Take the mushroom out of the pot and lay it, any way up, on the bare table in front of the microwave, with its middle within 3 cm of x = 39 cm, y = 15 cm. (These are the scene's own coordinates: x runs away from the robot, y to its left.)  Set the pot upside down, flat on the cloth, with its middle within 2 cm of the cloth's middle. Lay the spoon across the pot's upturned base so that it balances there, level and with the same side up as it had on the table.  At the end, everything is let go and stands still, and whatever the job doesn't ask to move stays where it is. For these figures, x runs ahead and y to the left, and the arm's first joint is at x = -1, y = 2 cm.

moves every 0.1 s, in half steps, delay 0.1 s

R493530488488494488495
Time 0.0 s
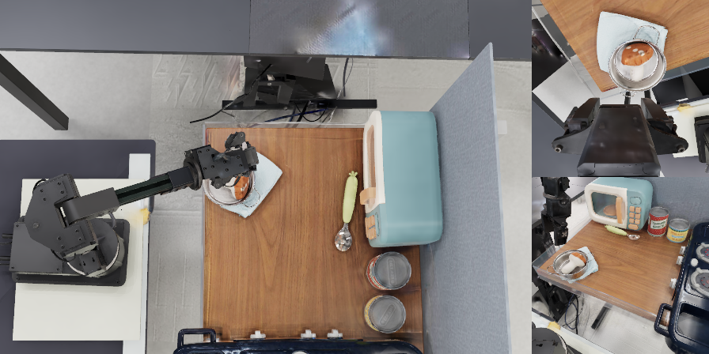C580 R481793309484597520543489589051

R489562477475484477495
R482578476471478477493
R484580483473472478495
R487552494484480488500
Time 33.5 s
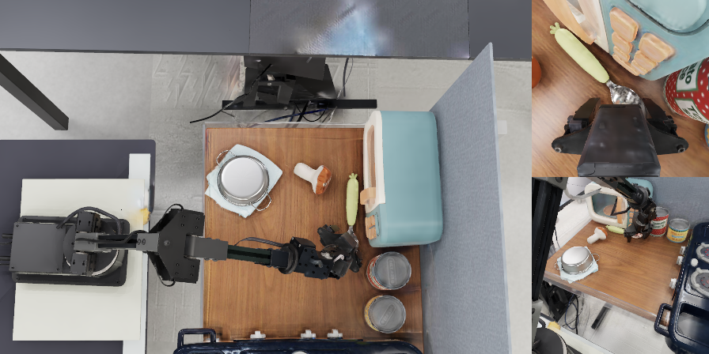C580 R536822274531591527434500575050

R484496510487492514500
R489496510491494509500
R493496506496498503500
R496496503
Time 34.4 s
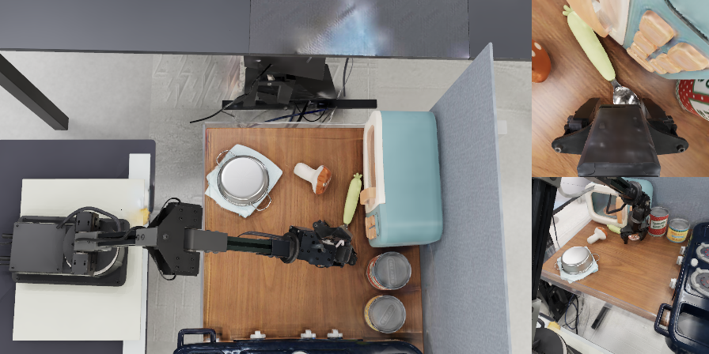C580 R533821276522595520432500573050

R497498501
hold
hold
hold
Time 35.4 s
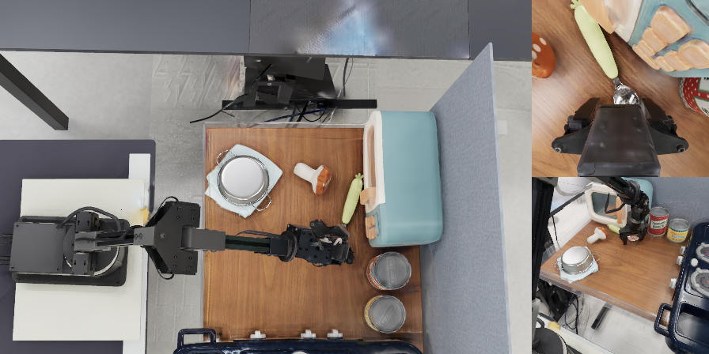C580 R531821276520596519430500571050

R475500510496484503500
R480500510496488503500
R488498516495490502500
R490498513497490501500
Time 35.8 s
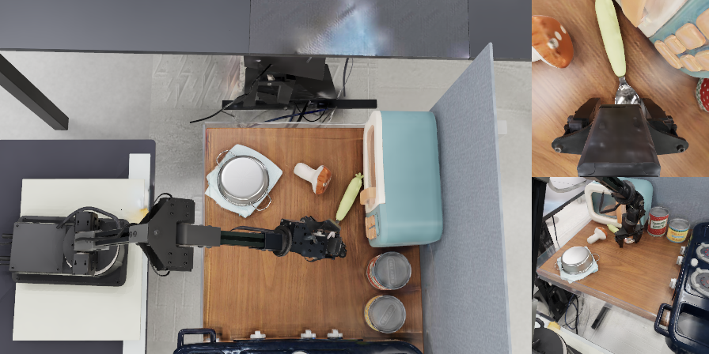C580 R527822278516597518424500565050

R488500512499490502500
R494500504
hold
hold
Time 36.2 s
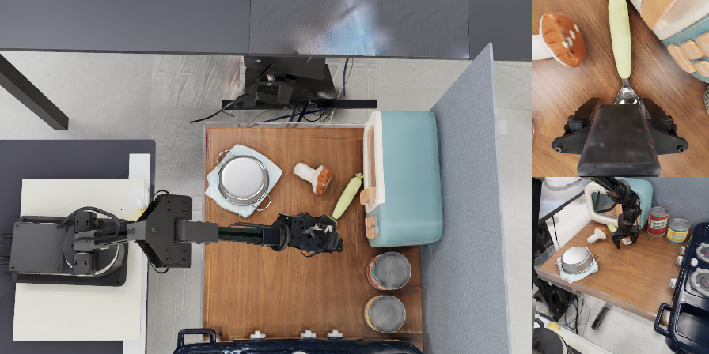C580 R525822280514597518422500562050

hold
R505500504498496499500
R509498509496496500500
R516500517493494506500
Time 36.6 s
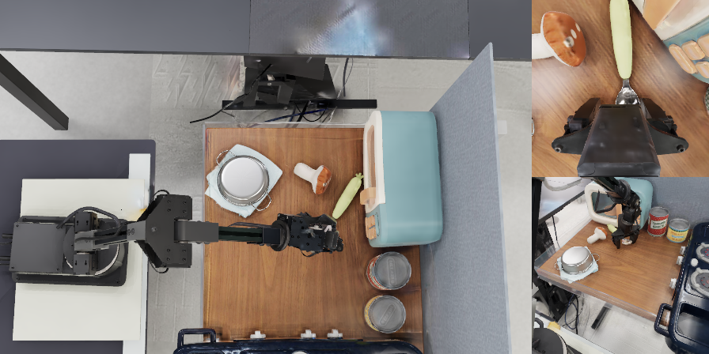C580 R525821280514598517421500561050

R523502526490492506500
R525508527490492506495
R522510528489492508495
R517510521493494506494
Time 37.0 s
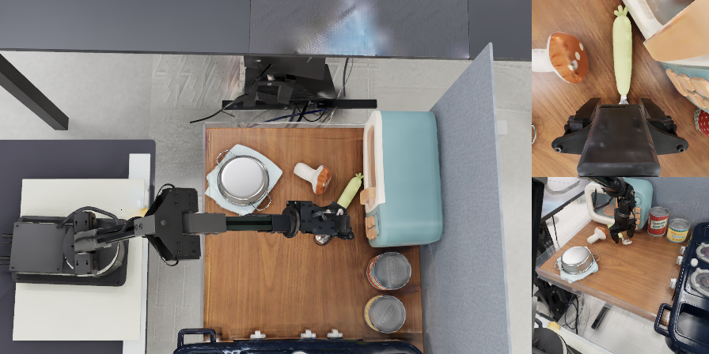C580 R530820284509599511417501556047

R509508513496496503494
R505508504499500502494
R502508501500502500494
R501506498500502500494
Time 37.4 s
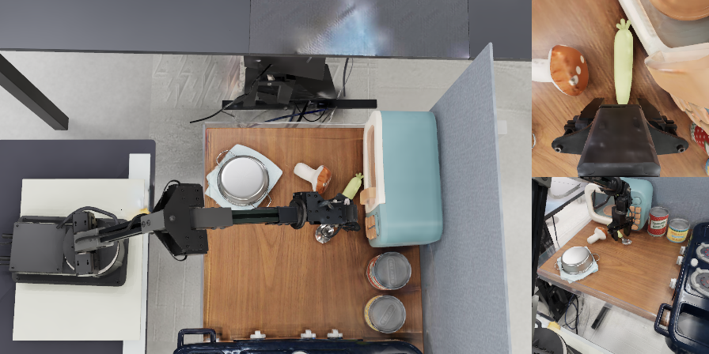C580 R531820287508599509415502553038

R501506498499502502494
R503506499500502500494
R503506499500502500494
R501502498500502500494
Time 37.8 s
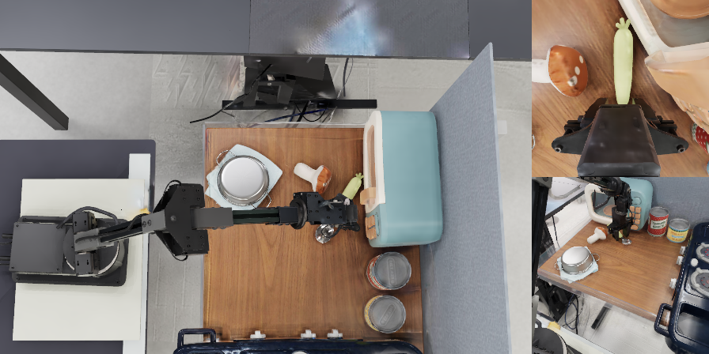C580 R531821286507599509416501554030

R501500498500500500494
R502500501500500500494
R502500501500500500494
hold
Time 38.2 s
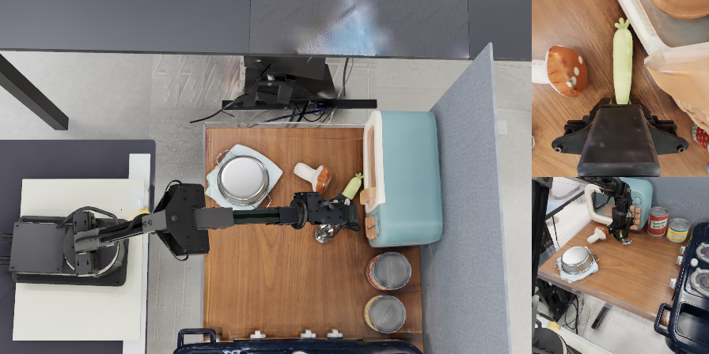C580 R531821286507599509416501554021

hold
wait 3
R496500494
R494500490
R488500479
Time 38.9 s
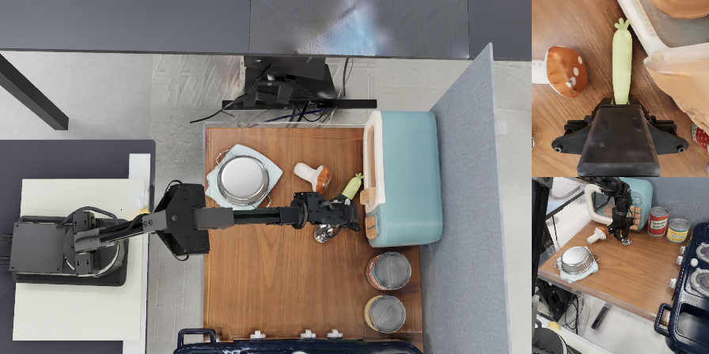C580 R531821286507599509416501554019

R481498469
R480496462
R482494458
R482494458
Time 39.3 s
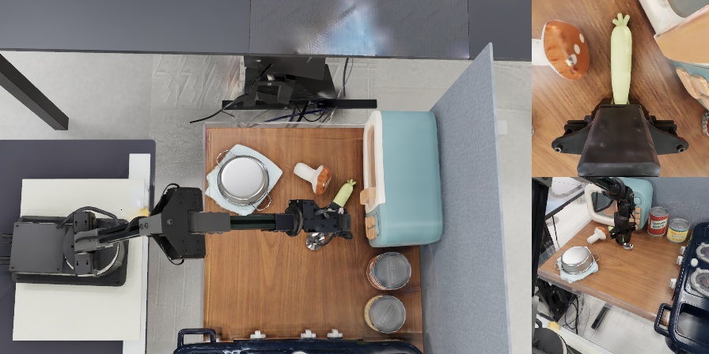C580 R527822282504600509415499553019

R483494461
R489492468
R491494476
R495494487
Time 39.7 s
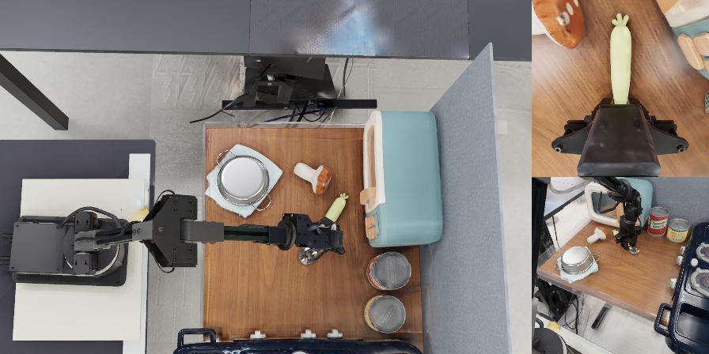C580 R524822276504600508416499554019

R499494493
R503494495
R502494496
R502496496
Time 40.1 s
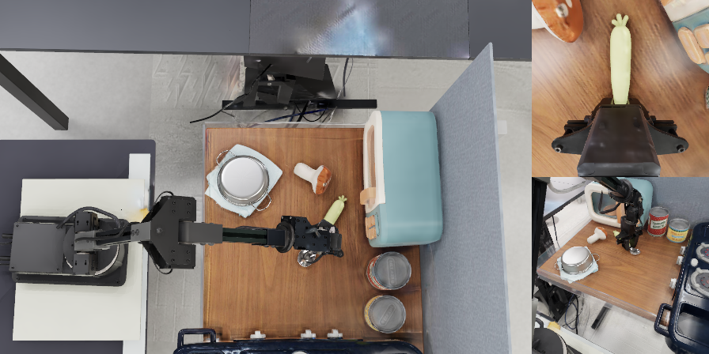C580 R523822275504600508416499554019

R501496498
R501496498
hold
hold
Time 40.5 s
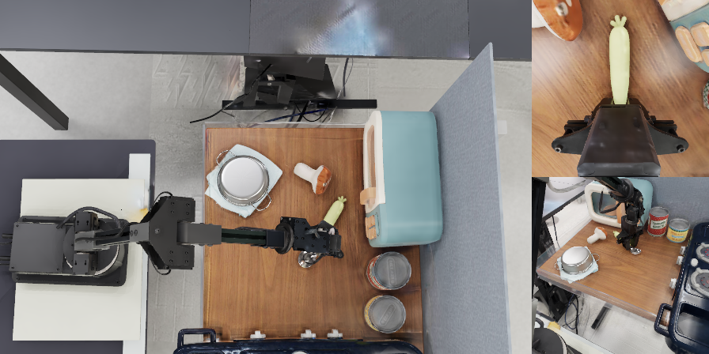C580 R523822275505600508416500554019

hold
hold
R500500500500500500519
R502500501500500500519
R500500500500500500511
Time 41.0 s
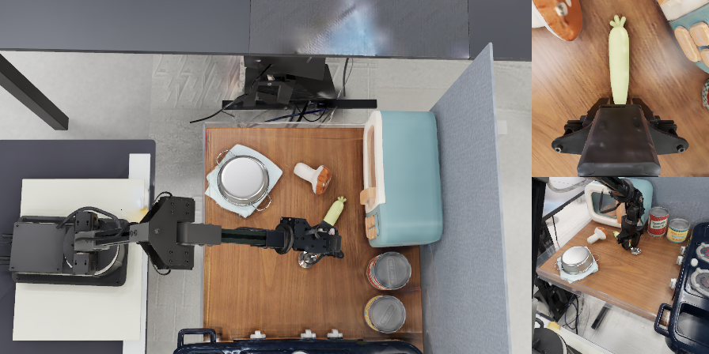C580 R523822274505599508416500554031

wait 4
R503500504
R505500509497500501500
R508500519495500502500
R512502526493500506500
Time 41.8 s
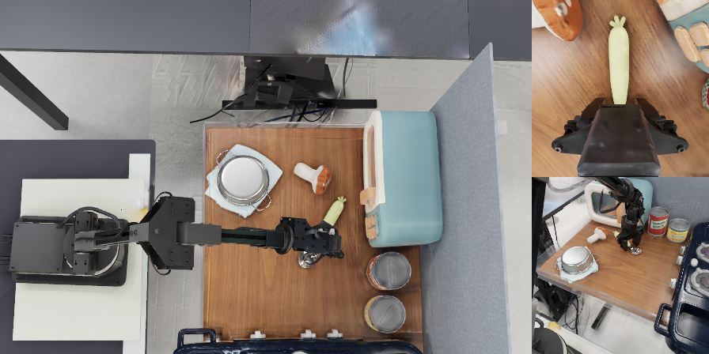C580 R524821275506599508416501554037

R513504533491498505500
R510514536491496509500
R507514532491496509500
R507512528492498507500
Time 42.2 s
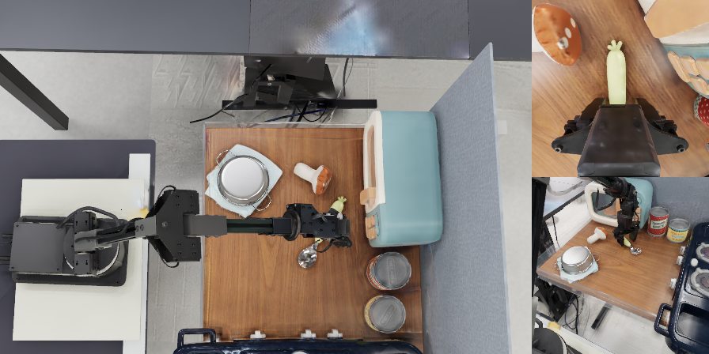C580 R527821279505600504416502554037

R503510521495498506500
R500508513496498505500
R499508506
R498506504
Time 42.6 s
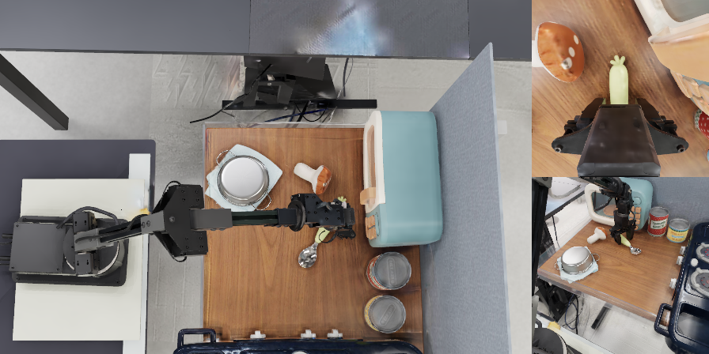C580 R529821282503600501416502554037

R496506503
R496504503
R496506503
R498504504
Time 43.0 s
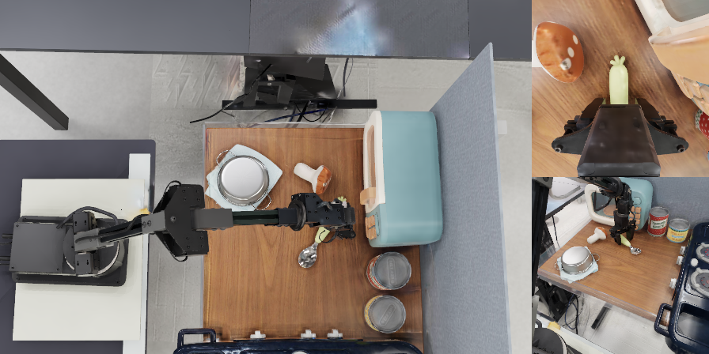C580 R529822282502600501416501554037

R499502502
hold
hold
hold
